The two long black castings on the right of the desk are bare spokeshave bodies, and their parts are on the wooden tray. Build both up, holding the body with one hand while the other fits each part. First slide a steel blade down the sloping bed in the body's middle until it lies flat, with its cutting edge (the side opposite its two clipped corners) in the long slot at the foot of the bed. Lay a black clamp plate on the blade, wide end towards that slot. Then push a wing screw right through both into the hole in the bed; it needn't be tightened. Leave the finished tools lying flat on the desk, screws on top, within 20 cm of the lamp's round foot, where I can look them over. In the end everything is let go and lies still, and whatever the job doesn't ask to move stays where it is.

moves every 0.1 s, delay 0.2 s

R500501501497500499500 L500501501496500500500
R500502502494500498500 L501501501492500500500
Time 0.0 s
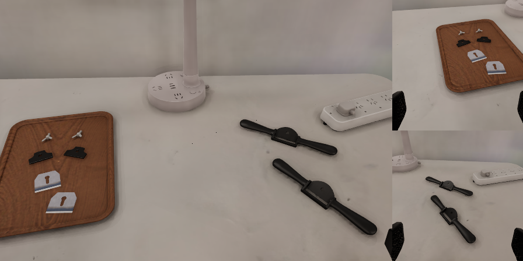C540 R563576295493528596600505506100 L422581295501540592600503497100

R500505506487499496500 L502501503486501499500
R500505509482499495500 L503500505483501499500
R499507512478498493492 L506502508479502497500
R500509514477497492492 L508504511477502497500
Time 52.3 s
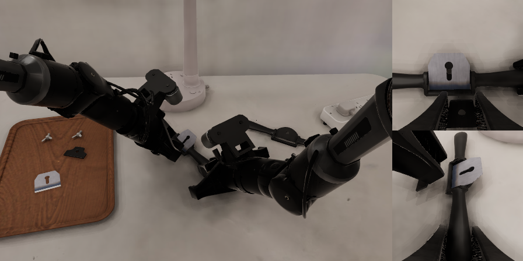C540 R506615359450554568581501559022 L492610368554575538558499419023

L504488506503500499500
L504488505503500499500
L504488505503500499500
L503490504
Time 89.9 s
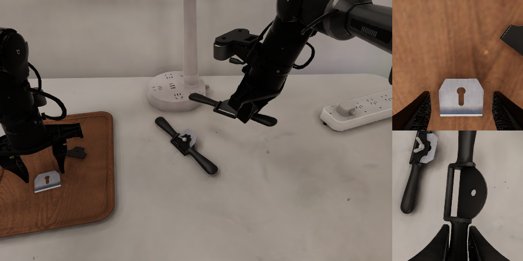C540 R522593369476596516568504573016 L433612351498600505593500536054

R462490502504513499500
R471490502504510499500
R468489502505510501500
R464489501506511501500
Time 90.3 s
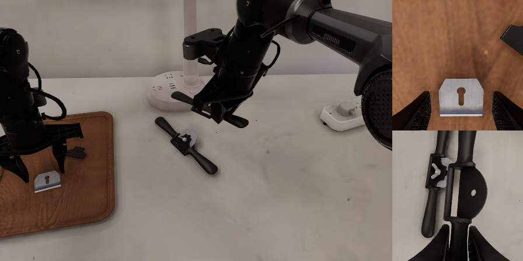C540 R510592368480596519575502566016 L433612351498600505593500536054

R461488502507513502500
R470489504506511501500
R468492503507510503500
R465495503507512504500
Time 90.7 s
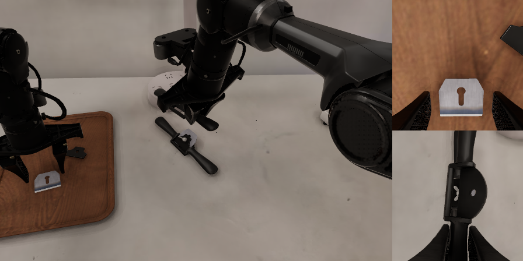C540 R498592367483595524582500558016 L433612351498600505593500536054

R461497504509514505500
R470494507508511504500
R473504506508509505500
R476513507508507505500
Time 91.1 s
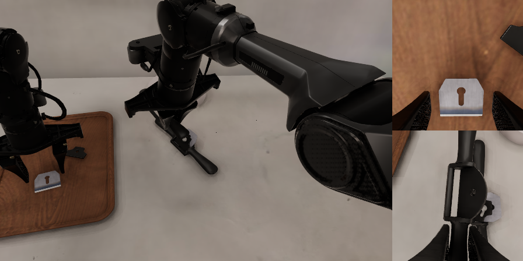C540 R487594366484594529588500547016 L433612351498600505593500536054

R478522508508509505500
R484516508507506503500
R491517508505504503500
R494514508505501502500
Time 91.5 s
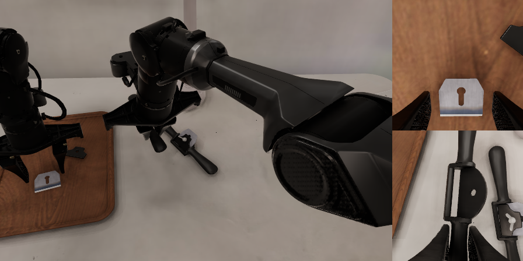C540 R480601365484592535592501540016 L433612351498600505593500536054

R495513509505501503500
R497512509505501502500
R498506508505500502500
R498502508505500502500
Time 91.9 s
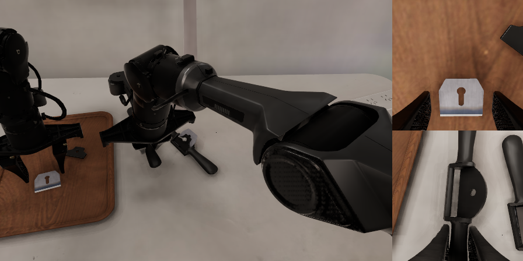C540 R477608365484592536592501538016 L433612351498600505593500536054

R498500509505500502500
R497499509505500502500
R498500508504500502500
R498500508504500502500
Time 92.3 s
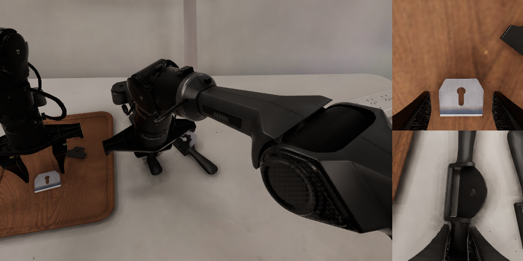C540 R478613365484592537593502538016 L433612351498600505593500536054

R498500507504500502500
R498500507504500501500
R499499506503500501500
R500499505
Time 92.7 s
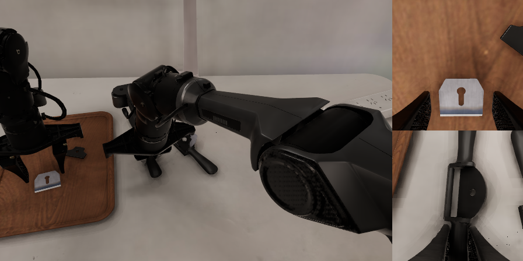C540 R477615365482591538593502538016 L433612351498600505593500536054

R500498505
R500498505
R500498504
R500498504
R500498504
R500498503
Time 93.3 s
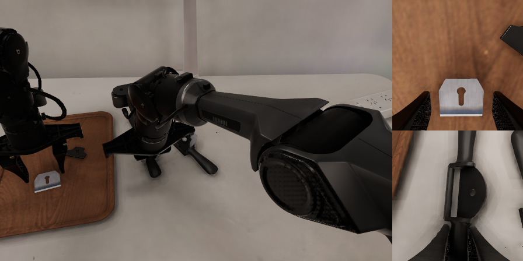C540 R477615366482591538593502538016 L433612351498600505593500536054

R500498502
R500498502
R500498501
R500498501
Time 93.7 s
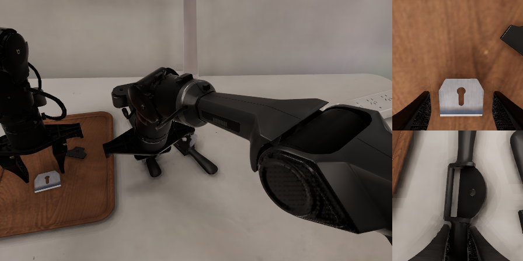C540 R477615366482590539592502538016 L433612351498600505593500536054

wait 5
R500499501501500500522
R500499501501500500522
R500499500500500500514
R501501498
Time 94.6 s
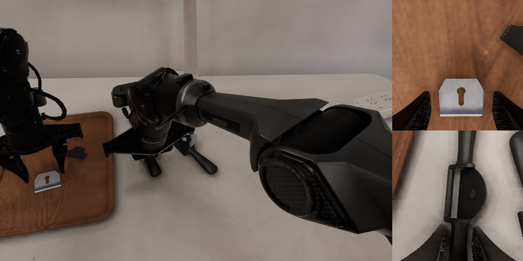C540 R477615367482590540592502538030 L433612351498600505593500536054

R502502498
R502502498
R502502498
R502497496499498503500
R502493495499497506500
R502493493502495513500
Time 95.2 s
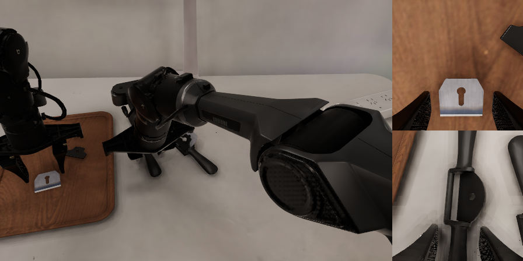C540 R477615367482589541592502538037 L433612351498600505593500536054

R502494494506494520500
R502497493512497521500
R503497494517500520500
R503496495521504514500
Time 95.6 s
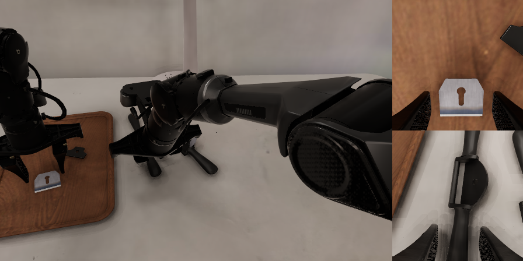C540 R478613363468586540589514543037 L433612351498600505593500536054

R503495497522506509500
R501494498519506505500
R499494496518506500500
R500495495519507497500
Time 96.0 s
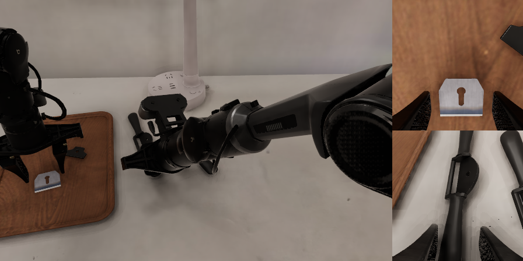C540 R481614361457571556588519543037 L433612351498600505593500536054

R502497497515506497500
R503498498513506496500
R503498497512505495500
R504500498510505495500
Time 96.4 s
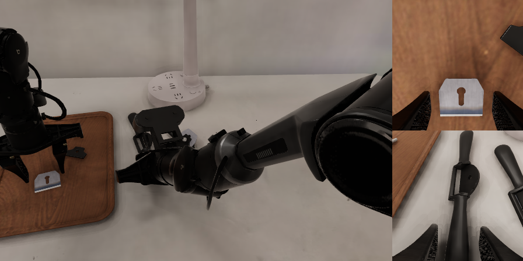C540 R480613359462560570591511540037 L433612351498600505593500536054

R503502498508504495500
R502504498505502497500
R502506498502501497500
R502507498
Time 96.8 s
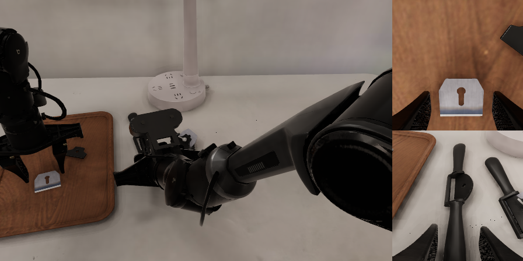C540 R481610359467554578593504536037 L433612351498600505593500536054

R501507499
R501507499
R500506499
R500503499
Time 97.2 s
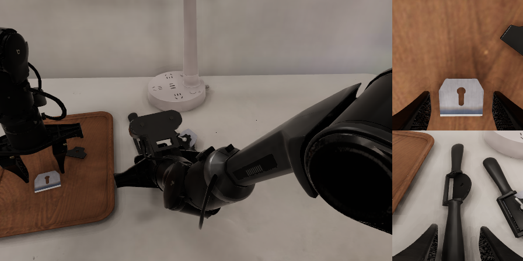C540 R481611359469553578593503536037 L433612351498600505593500536054

hold
hold
hold
hold
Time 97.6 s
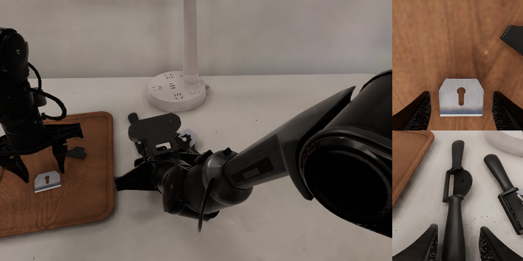C540 R481612359469554579593502536037 L433612351498600505593500536054

R499503499 L500503500
R498506498 L500506500
R497508498 L500508500
R497507498 L500511499
R497505499 L500513499
R497502501 L500513498
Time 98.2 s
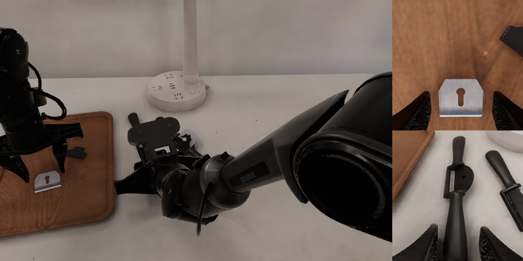C540 R481614358470554578593501536037 L433612351498600505593500536054

R498500501 L500512497
R498498501 L499510497
R497498501 L499508497
R497498501 L500508497
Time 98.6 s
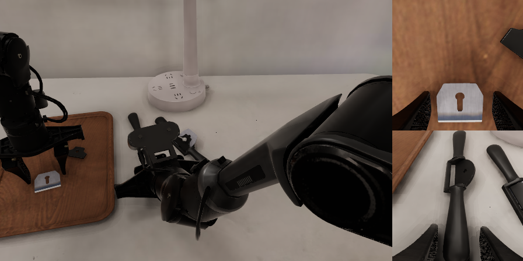C540 R481616358470554578594501535037 L433613352498600506593499536054

R497498501 L499508497
R497498501501499501495 L499508497499499500495
R498498501501499501495 L500506497499499500495
R498498501501499501494 L500504498499499500494
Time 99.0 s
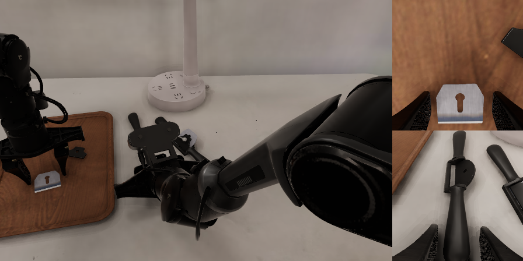C540 R481616358470554578594501535037 L433614352498600506593500536054

R500499501500500500494 L500502499500500500494
R501499501500500500494 L500501500500500500494
R501500501500500500494 L501501500500500500494
R501500501500501500494 L501501500500500500494
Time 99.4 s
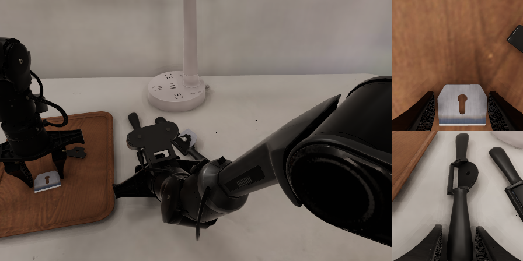C540 R480615358469553578593501536028 L432615351498600505593500536046

R500500500500500500494 L501501500500500500495
R500500500500500500494 L501501500500500500495
R501500500500500500494 L500501500500500500507
R500500500500500500495
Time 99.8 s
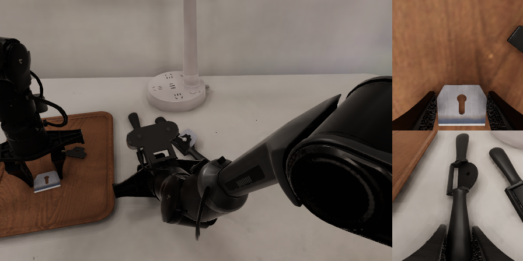C540 R480615358469553579593502536022 L432615351498600505593500536044

R500500500500500500495
R500500500500500500507
hold
hold
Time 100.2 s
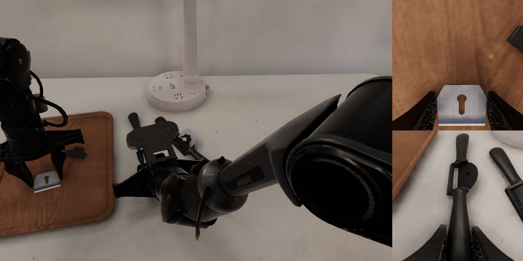C540 R480615358469553579593502536021 L432615351498600505593500536044

hold
L500492499
L500483499
L504470501501505498500
L507457503502510495500
L512457507505516492500
L517463509507520490500
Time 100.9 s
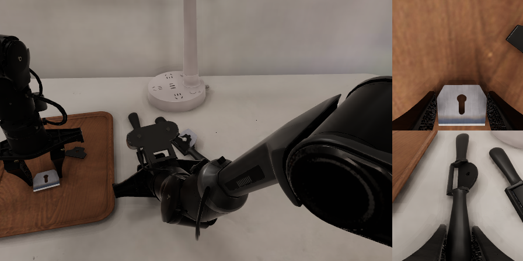C540 R480615358469553579593502536021 L433613351498600505594500534044

L519474509508522490500
L520480510508523490500
L520484513510523491500
L520486513511523491500
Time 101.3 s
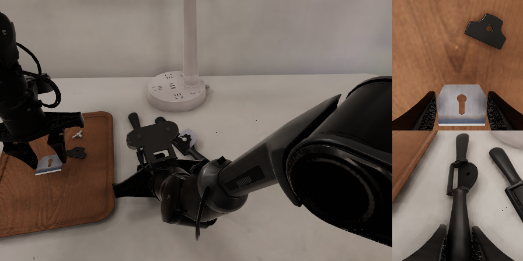C540 R480615358469553579593502536021 L437605353509599509598490514044

L520487513513523492500
L520487512513523492500
L520487512514523493500
L521487513514523494500
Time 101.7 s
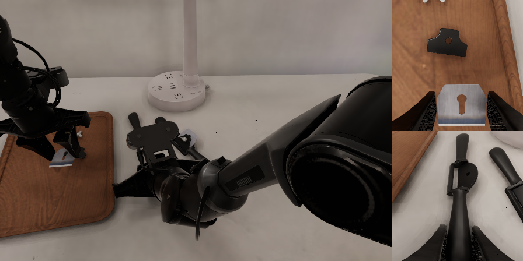C540 R480615358469553579593502536021 L443604356521597514597481488044

L521488513515523495500
L521488513515523496500
L521489512516522497500
L522489512516522497500
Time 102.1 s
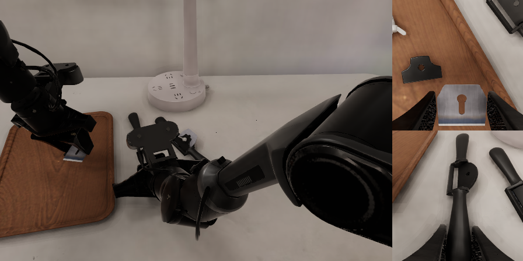C540 R480615358469553579593502536021 L448604359531593521590478462044

L522491512516522498500
L524491512516522499500
L524492512517521500500
L524493511517521500500
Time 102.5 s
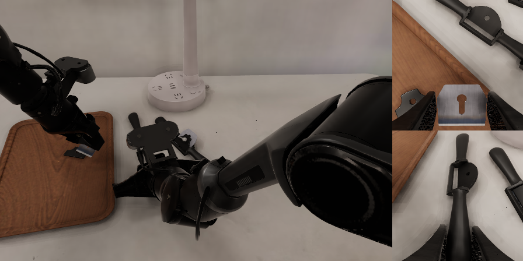C540 R480615358469553579593502536021 L453603363539588527578485439044

L524493511518521501500
L524493512518520502500
L523493511517518503500
L521494510515515503500
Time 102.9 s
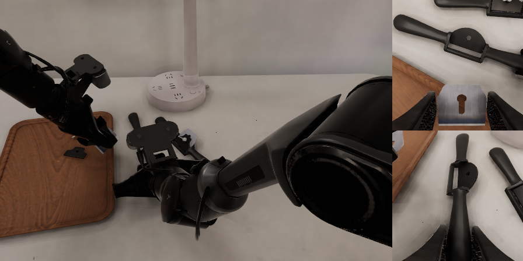C540 R480615358469553579593502536021 L460604367544584533562498421044

L515493507510510501500
L512496505506506500500
L510497504504504499500
L510499503503503499500
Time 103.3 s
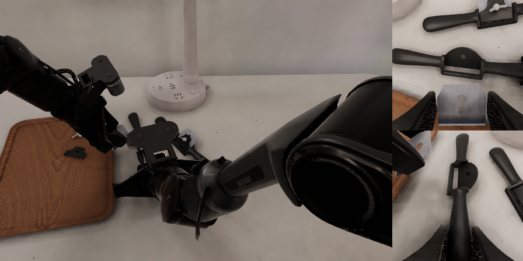C540 R480615358469553579593502536021 L464605369546581537549512413044

L510498503502503499500
L511498502
L511497502
L511494503
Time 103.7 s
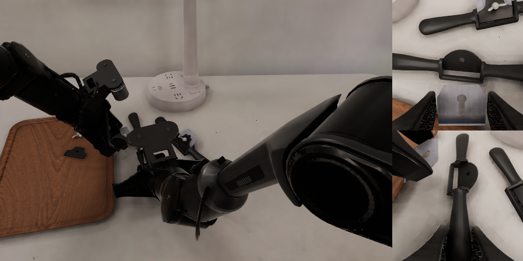C540 R480615358469553579593502536021 L466607370546580537546514412044

L509492503502501498500
L507490503503501498500
L506489503502501498500
L505490503
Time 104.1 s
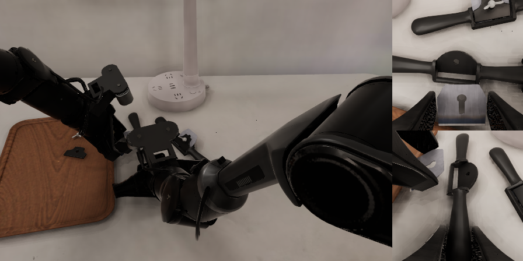C540 R480615358469553579593502536021 L467609370546581537546514412044

L505490502
L505490502
L505491501
L505493500
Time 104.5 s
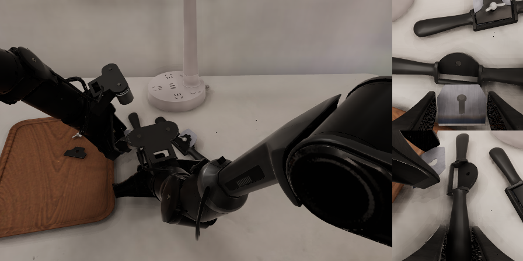C540 R480615358469553579593502536021 L467608370547580537546514412044

L503494500
L502495500
L501496500
L500497501
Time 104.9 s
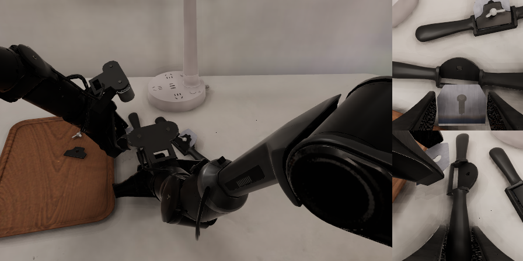C540 R480615358469553579593502536021 L468607371547580538546514412044

hold
hold
hold
hold
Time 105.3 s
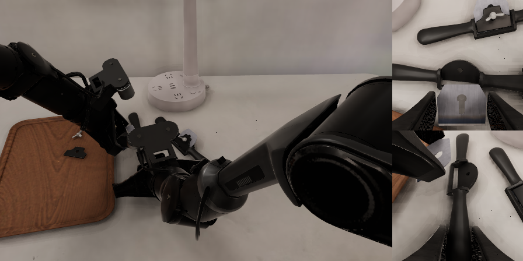C540 R480615358469553579593502536021 L468606371548579538546515412044

L504500505501500499500
L509499510503500498500
L515499515504501498500
L518503518504502498500
L516512515503502499500
L512518510
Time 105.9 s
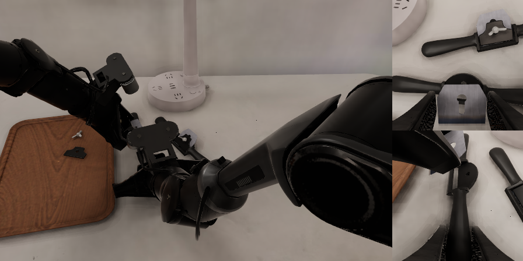C540 R480615358469553579593502536021 L472604374550577540545516412044

L507517505
L504516504
L504514504
L503512504
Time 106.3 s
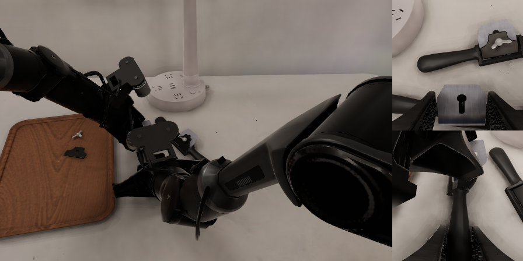C540 R480615358469553579593502536021 L476608376552575540544516412044

L502510503
L501508502
L500507501
L500505499
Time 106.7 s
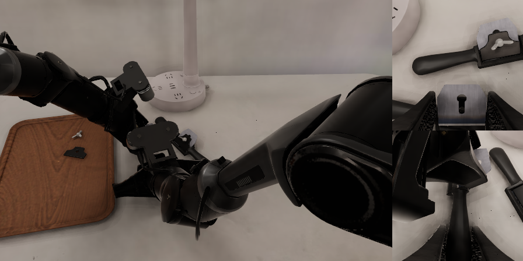C540 R480615358469553579593502536021 L477610377552575540544516412044

L500505498500500500500
L499507498496503499500
L499508498492506497500
L499508498489508497500
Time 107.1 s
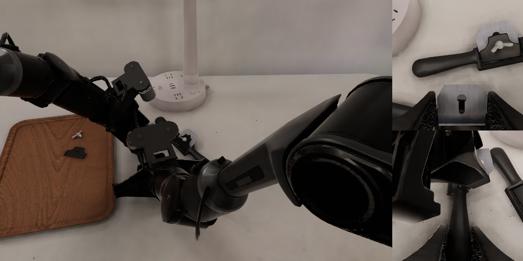C540 R480615358469553579593502536021 L478610377552575541544517412044

L496510498488508498500
L494511497491506499500
L494512497494504500500
L493512497496502501500
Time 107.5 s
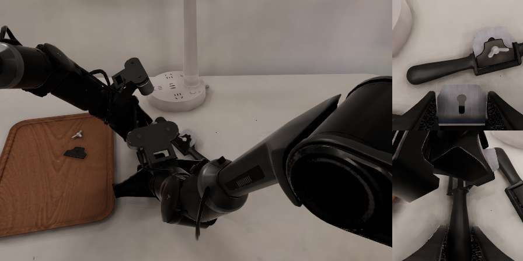C540 R480615358469553579593502536021 L479610378559575530538507408044

L493511498
L493510498
L493509498
L494509498
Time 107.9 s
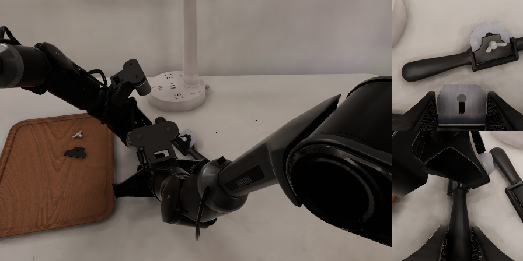C540 R480615358469553579593502536021 L478611377560576526536504407044

L495509498
L495509498
L495509498
L496508498
L497506498
L498505498
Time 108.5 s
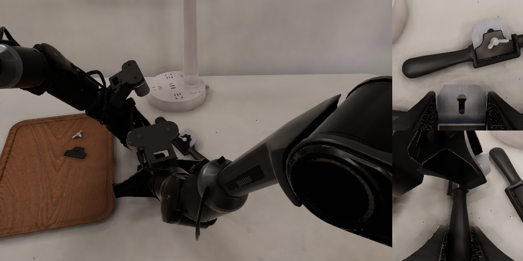C540 R480615358469553579593502536021 L478612377560576526537503407044

L499504499
L499504499
L499503499
L500503499
L500502499
hold
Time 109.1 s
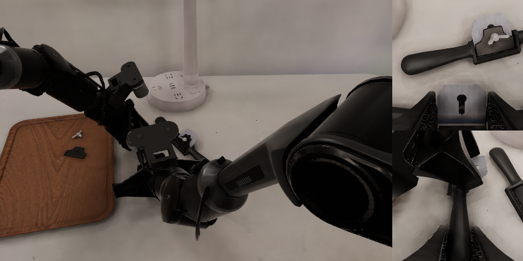C540 R480615358469553579593502536021 L477612377559576525536503407044

hold
L501501499500500500514
L501501499500500500507
hold
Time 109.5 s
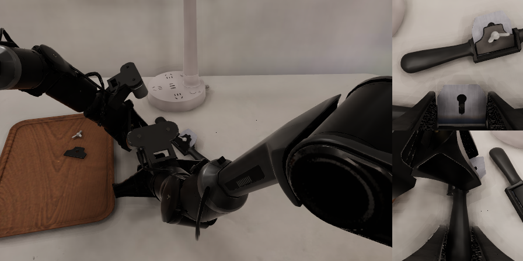C540 R480615358469553579593502536021 L477613377559577525536502407046

hold
hold
hold
hold
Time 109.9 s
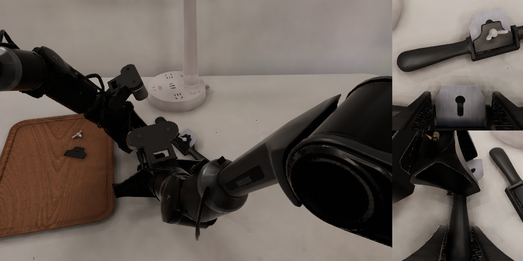C540 R480615358469553579593502536021 L477613376559577525536502407052

L497492500
L495485498
L487478496497497501500
L479472496494493502500
L473475496489487503495
L471482497487484504495
L472487499486481505495
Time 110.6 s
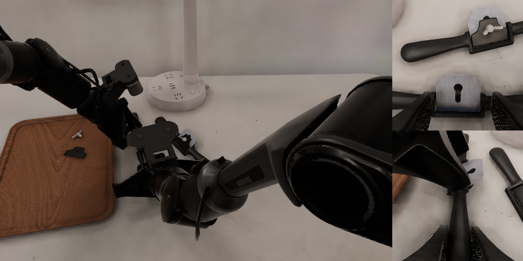C540 R480615358469553579593502536021 L473610374556579523539499408051

L473489499487480506500
L473489499488479507500
L473489500489479507500
L473489500490479508495
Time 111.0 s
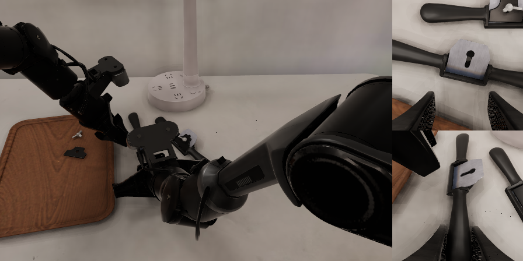C540 R480615358469553579593502536021 L464609372547586519557488418046

L473490501491478508495
L474490501493478509494
L474491501494478510495
L475491501495477510494
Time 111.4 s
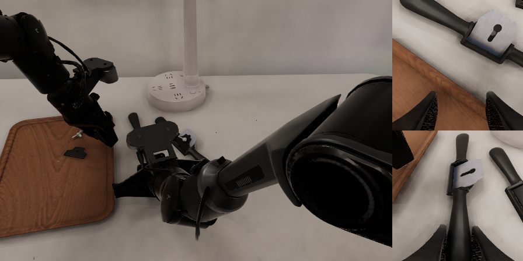C540 R480615358469553579593502536021 L456609370534593515574484435041

L476492502495477511494
L479493502497479510500
L483495502498482509500
L487498502499486507500
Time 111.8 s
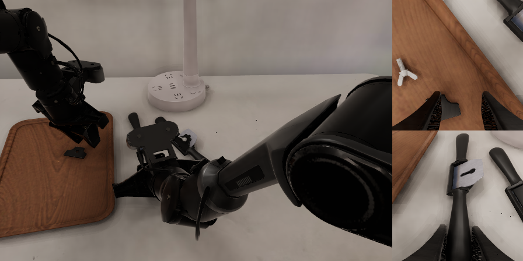C540 R480615358469553579593502536021 L448609370518597514589489456034

L490499502499489506500
L493500503500491505500
L493501503500492504500
L495499504501495503500
